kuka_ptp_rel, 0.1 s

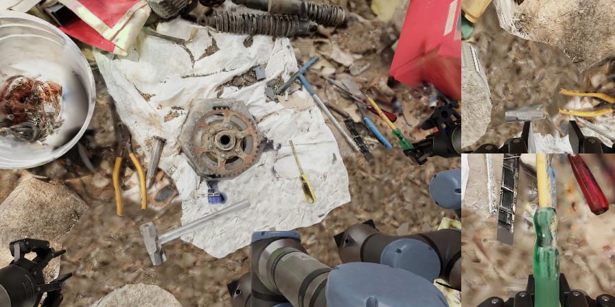R joints -105 -67 -140 -63 90 -33, 238 -377 107, 0 0 -100, 30 -95 0, 26. L joints -21 -93 -95 -97 85 -16, 306 531 249, 0 -26 -96, 100 -8 2, 42. Camera 365 302 899, 5 -22 -98, -34 -92 19

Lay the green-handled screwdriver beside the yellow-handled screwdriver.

R: PTP_REL {A1 0.11, A2 0.03, A3 -0.04, A4 0.01, A5 0.00, A6 0.11}
R: GRIP(0.0)
L: GRIP(42.1)
